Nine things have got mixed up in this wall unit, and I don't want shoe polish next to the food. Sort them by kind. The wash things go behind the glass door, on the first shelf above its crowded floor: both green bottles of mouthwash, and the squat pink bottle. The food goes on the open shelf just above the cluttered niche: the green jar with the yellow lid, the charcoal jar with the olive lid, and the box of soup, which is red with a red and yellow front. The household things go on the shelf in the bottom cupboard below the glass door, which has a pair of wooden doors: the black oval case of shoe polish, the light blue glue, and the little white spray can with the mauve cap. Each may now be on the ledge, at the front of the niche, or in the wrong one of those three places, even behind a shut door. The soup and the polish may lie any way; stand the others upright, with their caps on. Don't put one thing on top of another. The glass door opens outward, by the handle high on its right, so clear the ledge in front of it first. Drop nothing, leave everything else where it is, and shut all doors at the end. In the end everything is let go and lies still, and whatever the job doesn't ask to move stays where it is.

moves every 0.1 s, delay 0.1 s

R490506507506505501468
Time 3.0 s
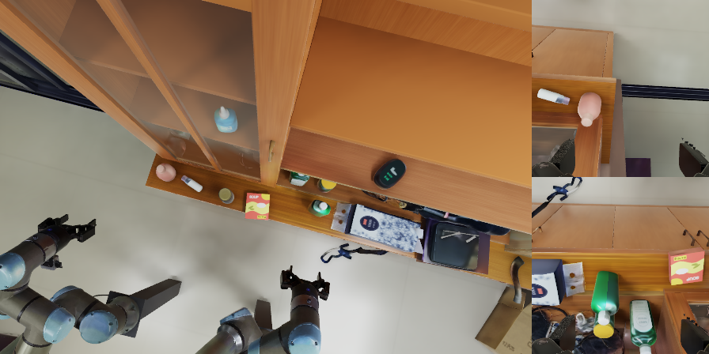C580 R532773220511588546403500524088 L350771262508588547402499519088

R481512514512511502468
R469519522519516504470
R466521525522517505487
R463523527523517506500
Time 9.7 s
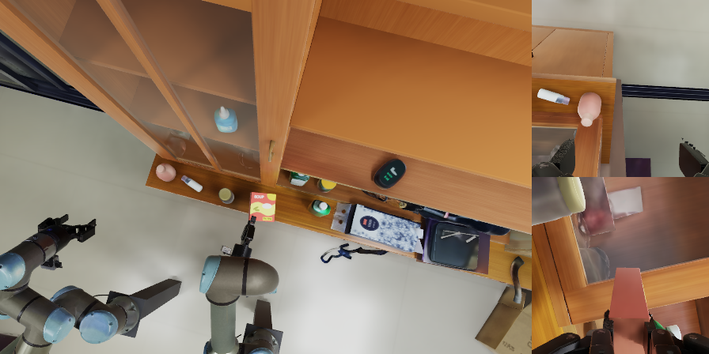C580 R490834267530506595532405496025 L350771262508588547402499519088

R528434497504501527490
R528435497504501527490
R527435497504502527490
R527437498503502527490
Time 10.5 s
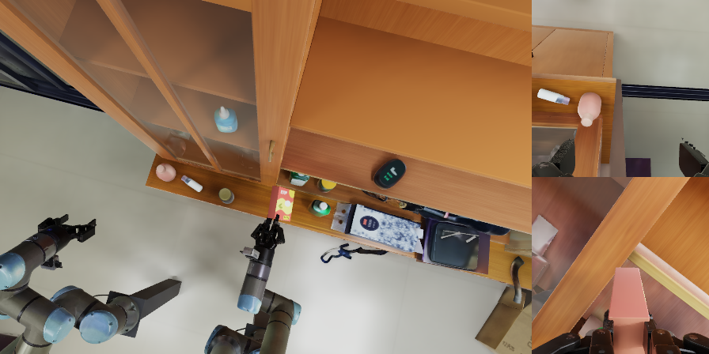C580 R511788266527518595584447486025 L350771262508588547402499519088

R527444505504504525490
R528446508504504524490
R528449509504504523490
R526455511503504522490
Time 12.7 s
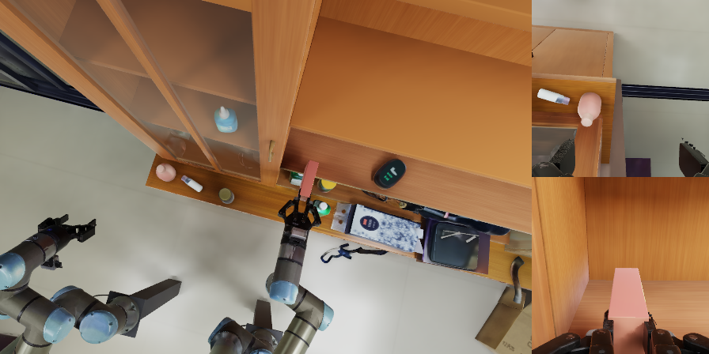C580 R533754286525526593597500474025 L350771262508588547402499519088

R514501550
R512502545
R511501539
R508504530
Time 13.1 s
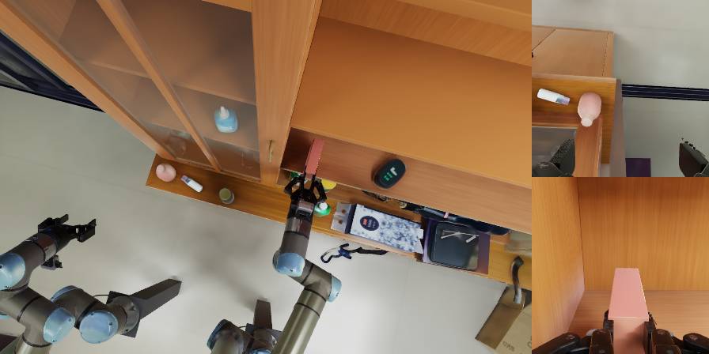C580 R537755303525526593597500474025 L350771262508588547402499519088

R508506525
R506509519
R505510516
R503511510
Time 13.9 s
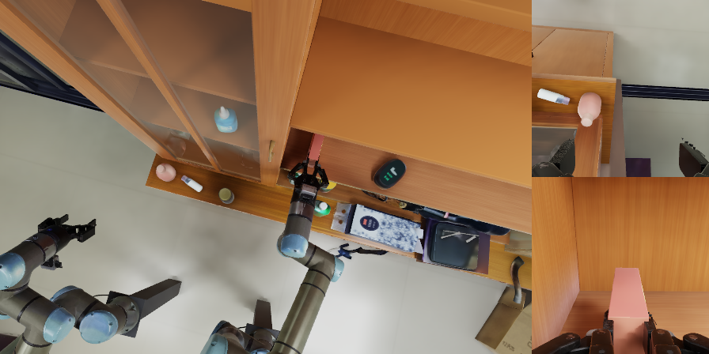C580 R539762312525525594597500474025 L350771262508588547402499519088

R500503500
R500503501
R500503500
R500503500
R500503500
R500503500
R500503500
R500503500
R500503500
R500503500
R500503500
R500503500
R500503500498500500528
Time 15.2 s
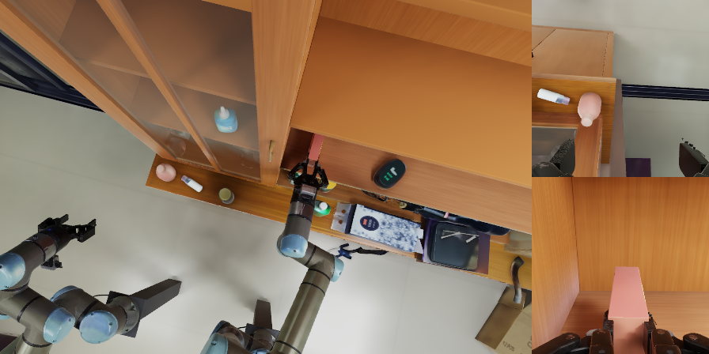C580 R539762312525525594597500474025 L350771262508588547402499519088

R500503500498500500528
R500503500499500500528
R500499499500500500519
R498500491500500500506
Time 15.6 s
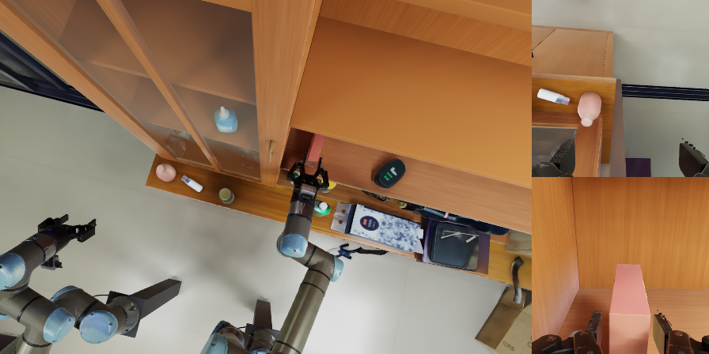C580 R539762312525526593597500474053 L350771262508588547402499519088

R496499483
R492495472
R491492467
R489491461
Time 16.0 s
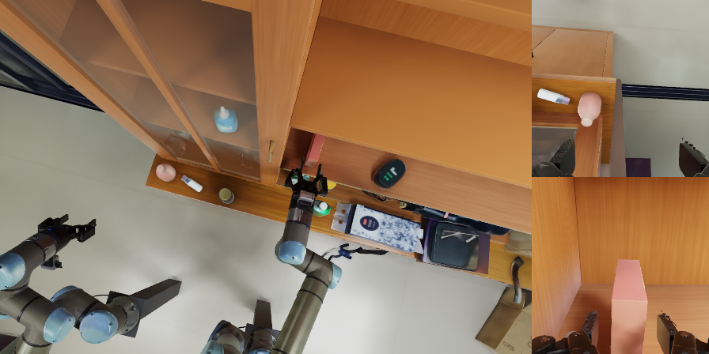C580 R537762304525526593597500474053 L350771262508588547402499519088

R489489460
R489489461
R490490463
R494494477
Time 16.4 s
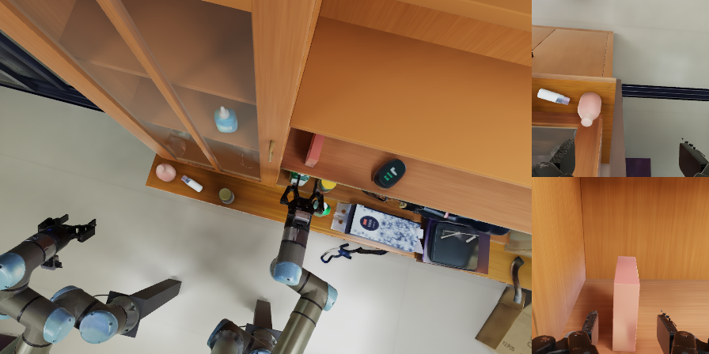C580 R533758289525526593597500474053 L350771262508588547402499519088

R497497490
hold
hold
R489513498499499500535
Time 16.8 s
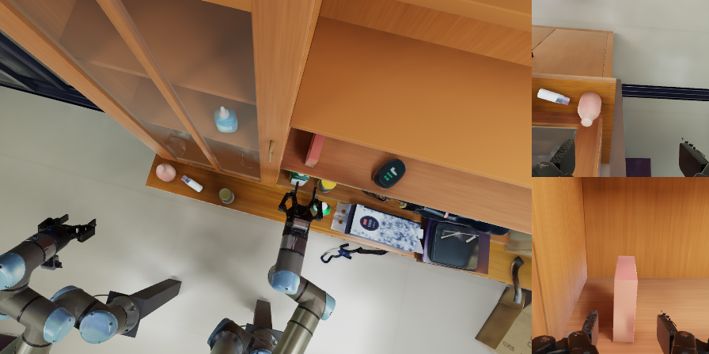C580 R533758287525526593597500474053 L350771262508588547402499519088

R478527496499498501535
R464545493498496501533
R459553491498496501520
R454560491497496500508
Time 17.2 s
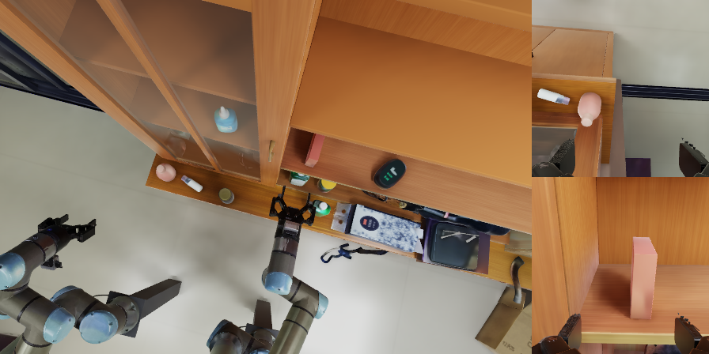C580 R524769285522528594597500477084 L350771262508588547402499519088

R453560491497496501500
R452561491497495501500
R453560490497495501500
R453560490497495500500
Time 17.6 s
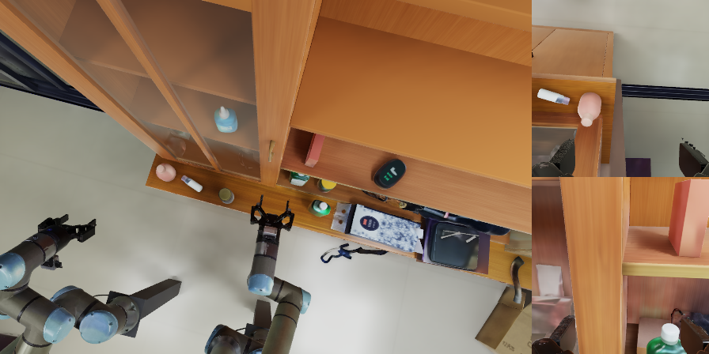C580 R505793281515532594599500484087 L350771262508588547402499519088

R453560490497496500500
R453560491497496501500
R453560491496496501500
R453561491496495501500
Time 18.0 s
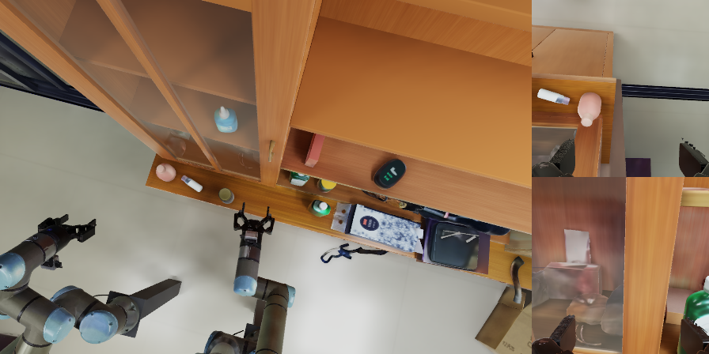C580 R487815277510536593599500489087 L350771262508588547402499519088

R453561490497495500500
R453561490497495500500
R452561490497495500500
R456556491497496500500
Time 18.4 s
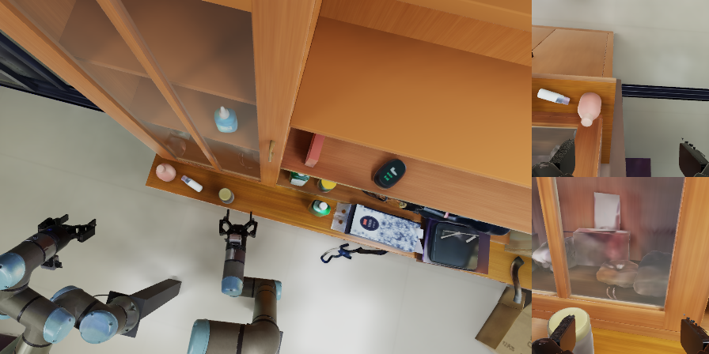C580 R470837274504540592600500496087 L350771262508588547402499519088

R459552492497496500500
R469540494498497500500
R475532495
R488515498
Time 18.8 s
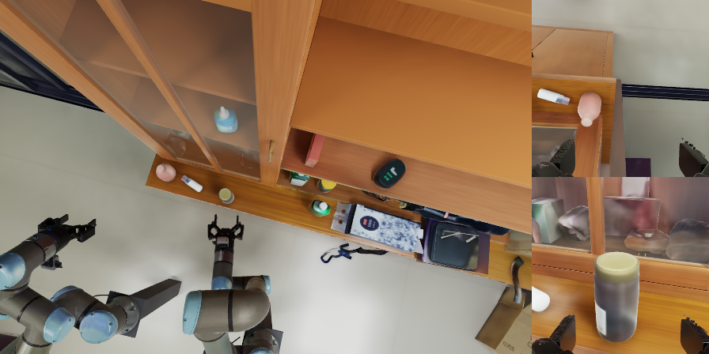C580 R458853271500542591600500500087 L350771262508588547402499519088

R495506499
hold
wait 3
R500502510
R501505521
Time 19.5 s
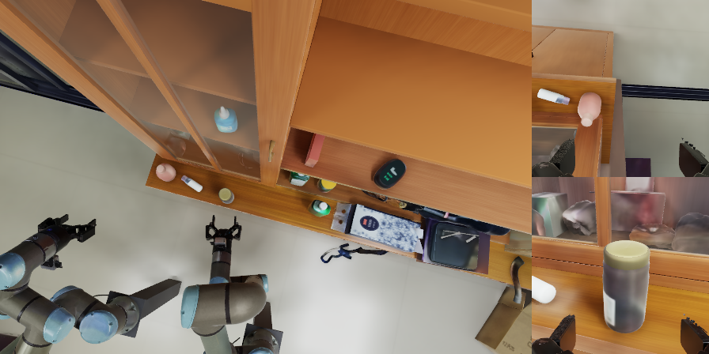C580 R456855271500542591600500500087 L350771262508588547402499519088

R501508532
R502510535
R501510538
R501510538
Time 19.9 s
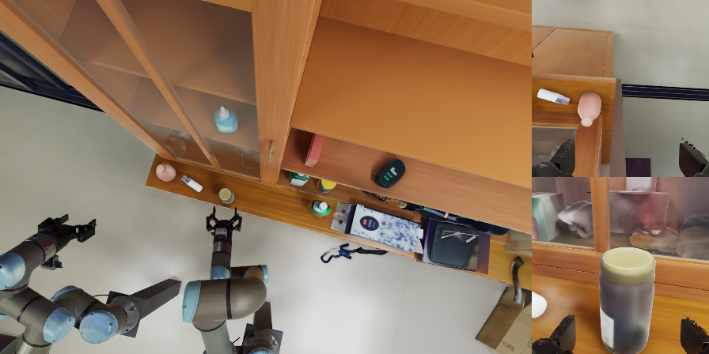C580 R457857282500542591600500500087 L350771262508588547402499519088

R500508532
R501507526
R500505517
R500504513
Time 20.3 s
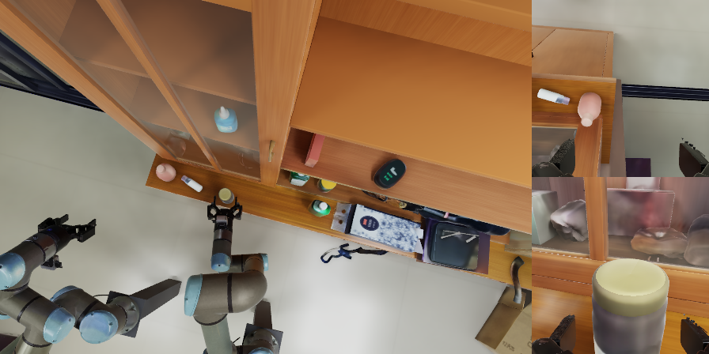C580 R457860294500542591600500500087 L350771262508588547402499519088

R500503507499500500460
R500503504499500500460
R500502501499500500460
R500500501500500500460
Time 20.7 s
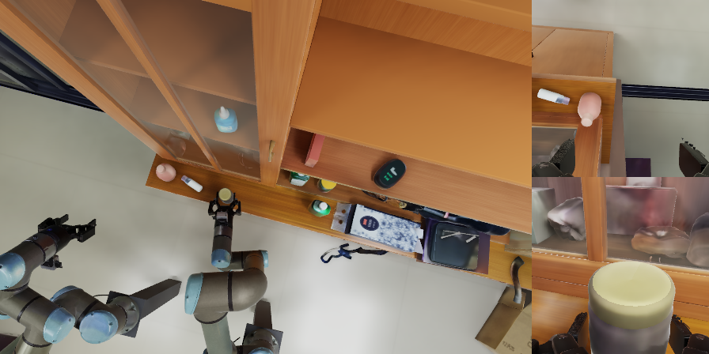C580 R457861296500542591600500500059 L350771262508588547402499519088

R500500501500500500460
R500500501500500500460
R500500501500500500460
hold
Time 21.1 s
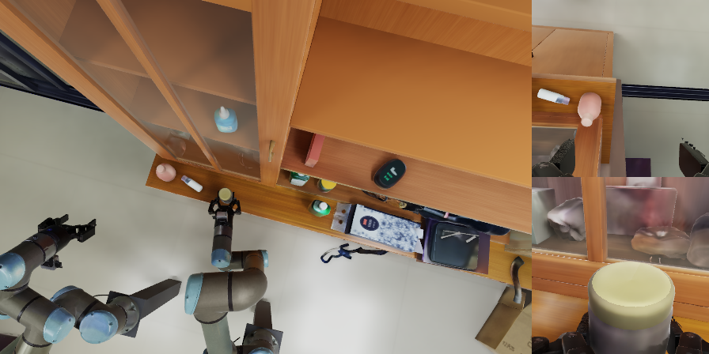C580 R457861296500543590600500500059 L350771262508588547402499519088

hold
R500493500
R500486499
R500479496
R500479494
R500480489
